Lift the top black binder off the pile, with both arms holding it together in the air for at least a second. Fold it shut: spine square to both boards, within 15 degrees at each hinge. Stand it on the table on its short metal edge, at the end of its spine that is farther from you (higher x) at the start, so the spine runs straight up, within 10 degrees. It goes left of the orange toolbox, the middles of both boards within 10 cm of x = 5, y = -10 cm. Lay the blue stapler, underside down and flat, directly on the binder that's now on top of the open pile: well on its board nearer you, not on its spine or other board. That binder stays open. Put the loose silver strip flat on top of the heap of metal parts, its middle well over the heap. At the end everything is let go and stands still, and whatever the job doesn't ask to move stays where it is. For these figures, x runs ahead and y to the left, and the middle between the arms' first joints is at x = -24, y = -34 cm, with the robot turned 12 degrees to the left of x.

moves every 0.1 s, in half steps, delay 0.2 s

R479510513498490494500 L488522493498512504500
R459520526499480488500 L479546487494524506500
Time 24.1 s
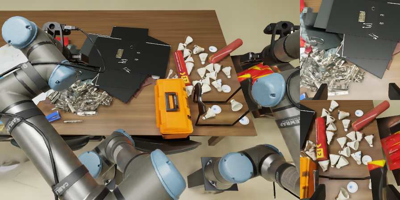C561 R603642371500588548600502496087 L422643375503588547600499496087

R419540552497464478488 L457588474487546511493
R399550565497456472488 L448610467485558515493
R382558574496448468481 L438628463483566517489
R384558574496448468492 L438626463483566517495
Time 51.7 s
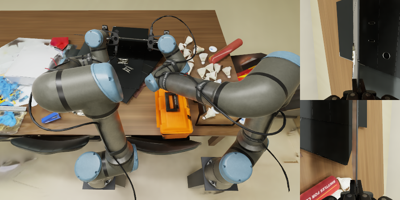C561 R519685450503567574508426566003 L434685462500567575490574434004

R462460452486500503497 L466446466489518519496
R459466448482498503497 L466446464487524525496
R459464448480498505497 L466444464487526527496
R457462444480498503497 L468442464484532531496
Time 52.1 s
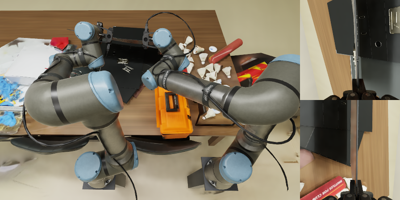C561 R514679442503572569509431572003 L429678457499572570476568430004

R457462442480498505497 L470442464482536533496
R457462438478498503497 L476444463480542535496
R459462436476496505497 L478446461480544535496
R459464434476496503497 L482450459480548535496
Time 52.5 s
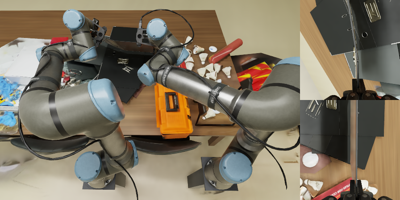C561 R506673431500582557509443582003 L423668449498580560446550432004

R459466432474496505497 L486454459480552535496
R462468430474496503497 L492462456478556533496
R464470428474494503497 L496466454478558531496
R468472428476494503497 L505474450478562529496
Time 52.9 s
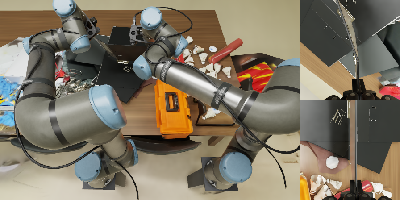C561 R499667418498590543508458590003 L420661441498587549418527449004

R470474426476494503497 L509478448479564527496
R474478425476496503497 L515484443477566525496
R476480425476494503497 L517488437477566521496
R480484427476494503497 L524496431479568519496
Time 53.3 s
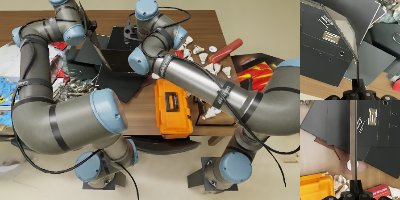C561 R493663405495596528505472596003 L422658432500593536402507483004

R482486425478494501497 L528498427481568515496
R486488425480494501497 L532502424483568513496
R488490425482496501497 L534506420481568511496
R492492427484496501497 L536508416484568507496
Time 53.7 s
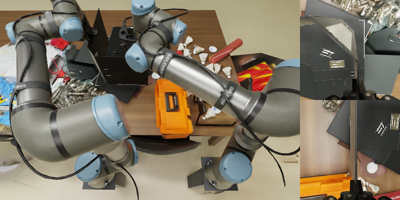C561 R490662393494599515502485599003 L426658421503597525402498520004

R492494427486496501497 L535508414484568505496
R496496430488494499497 L535506412488564503496
R498496432490494499497 L535506412490562503496
R499496436492494500497 L533504412494560502496
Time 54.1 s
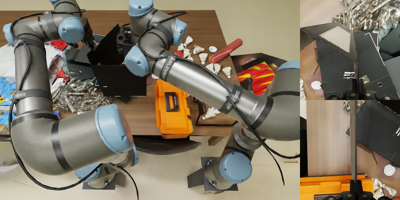C561 R488661379493600504499496600003 L433660404507599511423498563004

R501498438494496502497 L531502411496558500496
R503500440498496502497 L528502415498554500496
R503502442500496500497 L526502419500550500496
R503510448 L524510425500546500496
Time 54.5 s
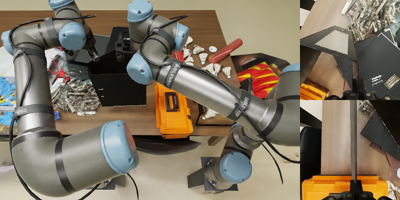C561 R489661367493600499496500600003 L438661388509599505451500587004

R500516452500496500497 L520516427500542500496
R502526456 L517526435500536500496
R502528458 L513528439502530500496
R502532464500498500497 L511534448502524500496
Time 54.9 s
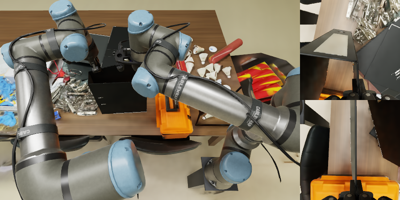C561 R489664358494600500494500600003 L442664375510599502476501597004

R502532466 L508534454500520502496
R501532474 L506534466500514502496
R501532476 L503530474500508500496
R501526486 L501526484
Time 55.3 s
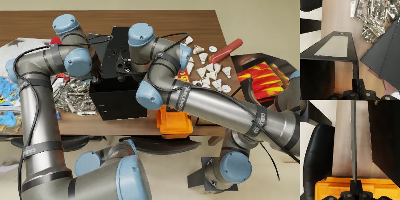C561 R489670352494600499493500600003 L444670366510599501489501599004

R501520490 L501520488
R500510496 L500510494
R500504498 L500504498
hold
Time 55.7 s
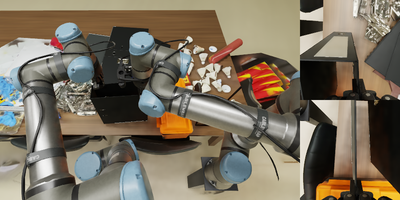C561 R490674350494600499493500600003 L444675364511599501491500600004

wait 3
R500506500 L500506500
R500516500 L500516500
R502522500 L498522498
R502524500 L498524500
R502520500 L498520500
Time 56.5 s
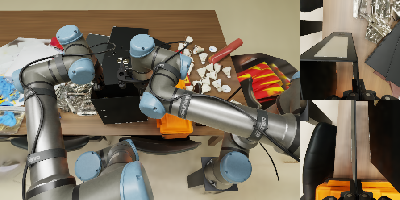C561 R490676350494600499493500600003 L444677364511599501491500600004

R500518500 L500516500
R500512500 L500512500
R500510500 L500508500
R500506500 L500504500
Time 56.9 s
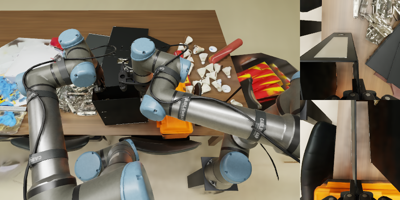C561 R490679350494600500493500600003 L444680364511599501490500600004

hold
R500502500500498500525 L500500500500500502524
R500502500500498500525 L500500500500500502524
R500502500500498500525 L498500500500500500524
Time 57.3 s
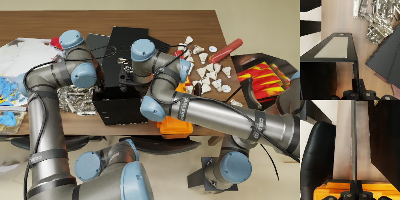C561 R490680350494600500493500600003 L444681364510599501491500600004

R500500500500500500511 L498500500500500500513
hold
hold
hold
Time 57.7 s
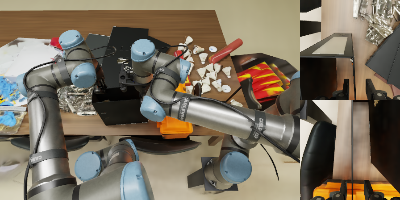C561 R490680350494600500492500600028 L444681364510600501491500600027

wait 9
R500486500 L500486500
R500472500 L500472500
R500444500 L498446500
R502428500 L496432500
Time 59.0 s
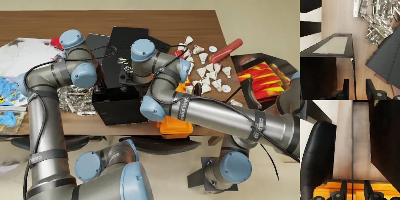C561 R490678350494600499492500600028 L444679364510600501491500600027

R522428501 L464436496500496500500
R544440500 L434452493500494502500
R576456502 L386476488500490504508
R590460503 L363488485500490504508
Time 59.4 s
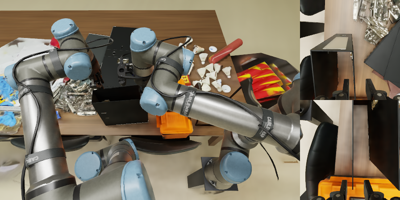C561 R493667350494600499492500600028 L439668363510600501488500599027

R604468501 L345502482498486504512
R604470501 L345506484498486504505
R604472499 L353524486498488506509
R604472501 L358536487500488504505
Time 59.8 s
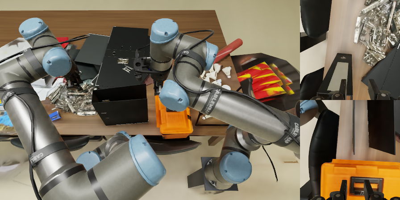C561 R510661350494600500492500600028 L413668361507600501481501598039

R604472499 L371560485500490504508
R604472499 L375572486500488504500
R602472499 L384594488500490504507
R604472501 L390606490498490504500
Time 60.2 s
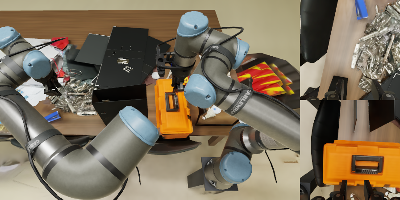C561 R529656350494600500492500600028 L388677358504600501474500597048

R586476500 L396618491498492502507
R566480499 L398620491498492502500
R532488500 L398622489500492502506
R514494501 L398622491500492504500
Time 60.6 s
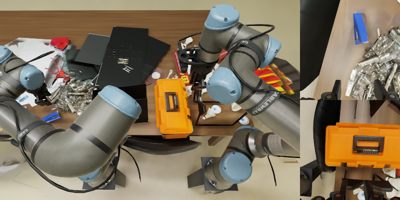C561 R545652350494600499492500600028 L369697357502600500468500595055

L416600492500492502500
L436578495498494502500
L468540496
L486518497
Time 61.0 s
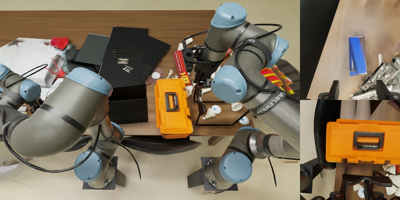C561 R546651350494600499492500600028 L354714355500600500464500593057

hold
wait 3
L502516502
L502532502
L502560504500498500500
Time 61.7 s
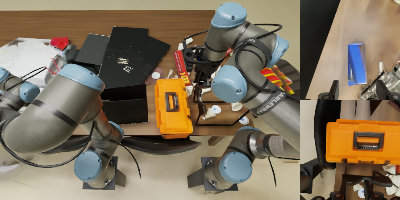C561 R546651350494600499492500600028 L351718355500600500463500593057

L502576504500496500500
L504582504
L504576504500496500500
L502566502
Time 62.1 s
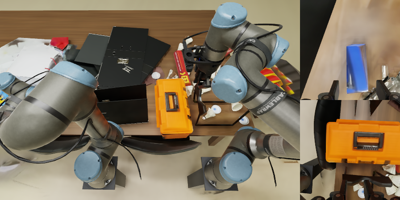C561 R546651350494600500492500600028 L351730355499600500461500592057

L500560500
L500548500
L500540500
L502526500
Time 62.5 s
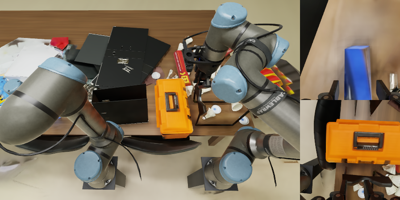C561 R546651350494600500492500600028 L351741356499600500460500592057

L502520500
L502508500
L500506500
L500502500500500498460
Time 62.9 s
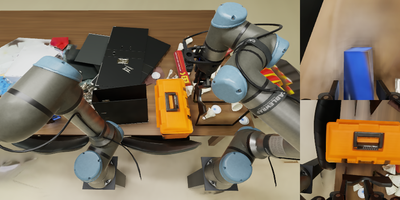C561 R546651350494600500492500600028 L351744356499600500460500592057

L500502500500500498460
L500500500500500500460
L500500502500500500460
L500500502500500500460
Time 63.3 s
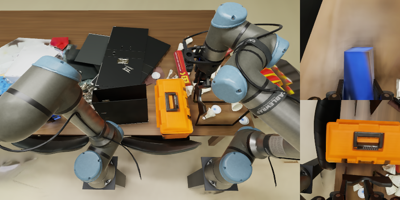C561 R546651350494600500492500600028 L352744356500600500460500592040

L500500500500500500460
L500500500500500500460
hold
hold
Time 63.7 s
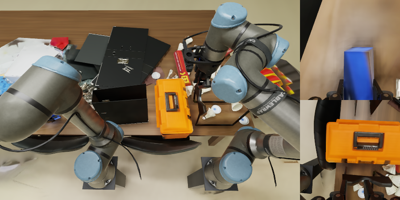C561 R546651350494600500492500600028 L351744356500600500460500592040

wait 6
L500478500
L500456500
L498416502
L498396502
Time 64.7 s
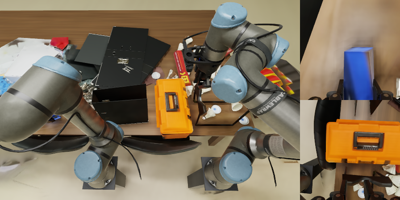C561 R546651350494600500492500600028 L352741356500600499460501592040

L507390516
L517402529
L537426558
L548442575
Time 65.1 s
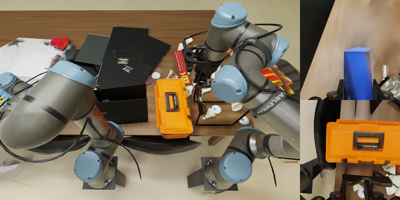C561 R546651350494600500492500600028 L353724358500600499460501592040

L571466604
L578478618
L587490631
L587490631
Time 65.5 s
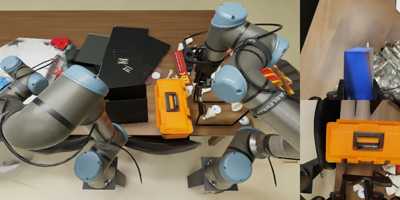C561 R546651350494600500492500600028 L364716374500600499460501592040

L589492631
L591492629500502500490
L598496621500506500490
L602498611500508500490
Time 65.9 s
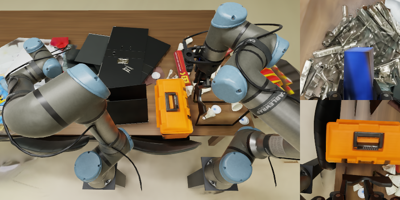C561 R546651350494600500492500600028 L381714398500600499461501592040

L613504598502512500490
L618508590502514500490
L630514579500520500490
L633516571500522502490
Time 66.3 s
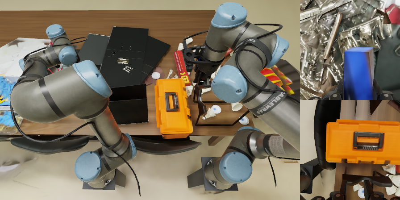C561 R546651350494600500492500600028 L398714415500600500466500594040

L643522559500526502490
L643524555502528500490
L634530549500528500490
L620534542500524500490
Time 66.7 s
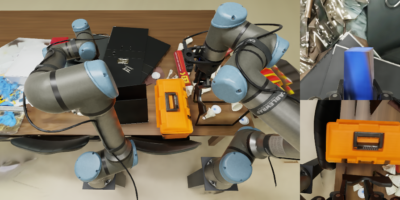C561 R546651350494600500492500600028 L426718428500600500482500598040

L581546528500516500490
L549556519500510500490
L518560509
L508560502
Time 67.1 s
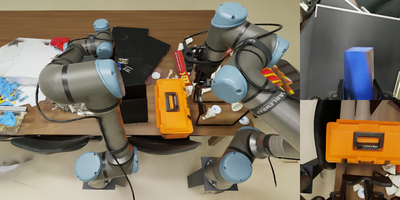C561 R546651350494600500492500600028 L442725434500600500494500600040

L500546500
L500536498
L500520500
L500516498
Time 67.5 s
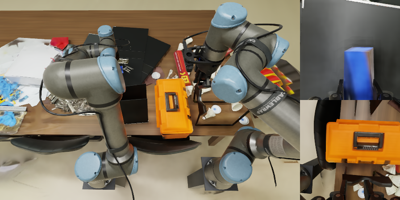C561 R546651350494600500492500600028 L443733434500600500495500600040

L498508500
L498506500
hold
hold
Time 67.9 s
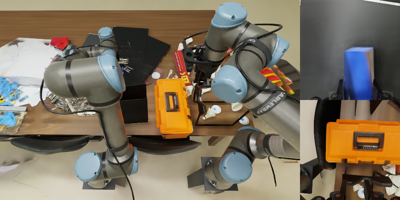C561 R546651350494600500492500600028 L443735434500600500495500600040

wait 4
L500500500500500500527
L500500500500500500527
L500500500500500500527
L500500500500500500522
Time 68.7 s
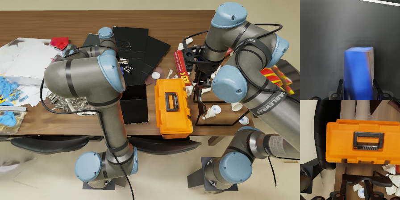C561 R546651350494600500492500600028 L443736434500600500495500600045

L500500500500500500510
hold
hold
hold
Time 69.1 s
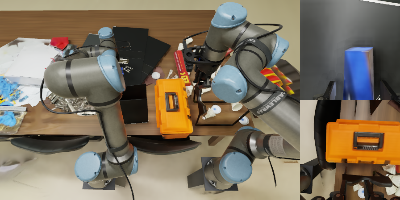C561 R546651350494600500492500600028 L443736434500600500495500600067

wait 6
L500486500
L500472500
L500444500
L500426502
L500408502
L500402502
L500392502
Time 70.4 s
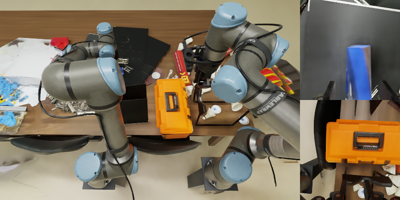C561 R546651350494600500492500600028 L443724434500600499495501600067

L500386502
L500402502
L500422500
L500460500
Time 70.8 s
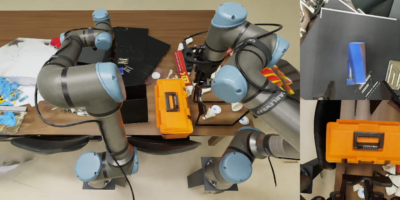C561 R546651350494600500492500600028 L443706434500600499495501600067

L500480500
L500496502
L500496502
L500496502
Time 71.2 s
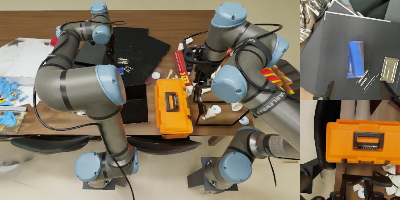C561 R546651350494600500492500600028 L443701434500600499495501600067

hold
hold
hold
hold
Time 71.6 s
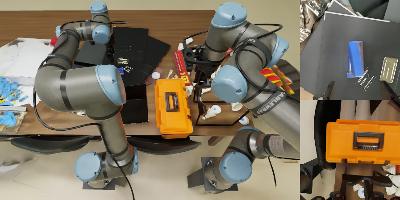C561 R546651350494600500492500600028 L443701434500600500495500600067

hold
hold
hold
hold
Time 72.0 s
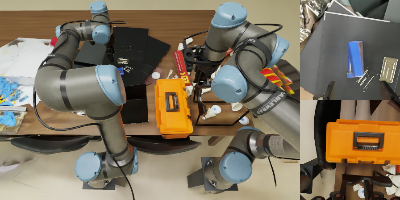C561 R546651350494600500492500600028 L443701434500600500495500600067

hold
hold
hold
hold
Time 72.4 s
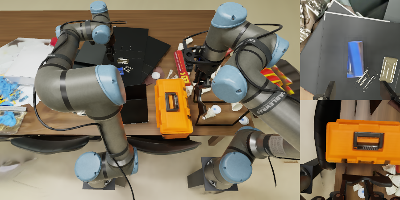C561 R546651350494600500492500600028 L443701434500600500495500600067

done
